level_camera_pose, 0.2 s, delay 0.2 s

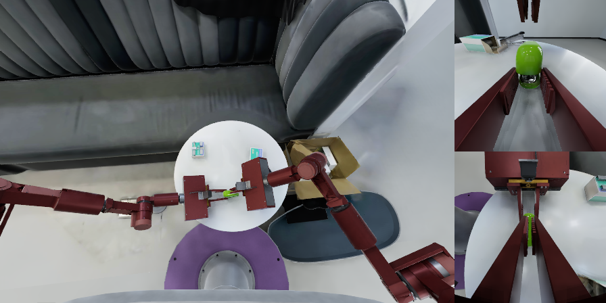R 26 738 129, -64 77 -6, -10 -1 99, 3. L -13 802 124, 95 30 12, 13 0 -99, 26. Base. Head 0 69. Camera 824, 0 93 36, 100 0 0
R507685282436577494490499599003 L497700281595530512513500401026 B500500500 E500500

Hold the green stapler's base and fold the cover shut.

R507687282442581495491499600042 L497701281592539512512501401000
